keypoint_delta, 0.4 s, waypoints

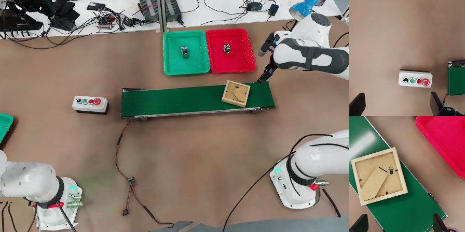R 390 867 641, -20 97 10, 56 4 83, 88. L -529 621 719, 1 100 -1, 100 -1 0, 87. Camera 1083, -2 89 45, 100 2 0

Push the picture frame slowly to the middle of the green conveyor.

R498546481506499491482497505
